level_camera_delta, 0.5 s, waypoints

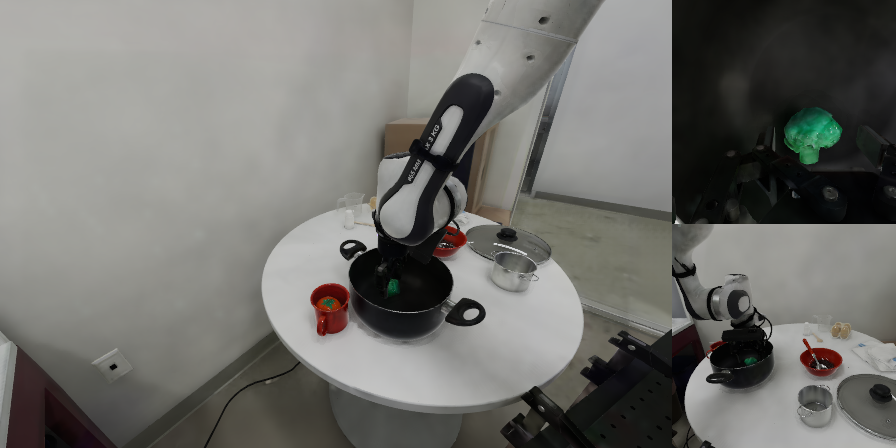R 112 463 505, -1 100 -2, -58 -2 -81, 78. Camera 501, -3 47 88, 100 7 0

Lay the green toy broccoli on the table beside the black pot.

R503517504502498498499
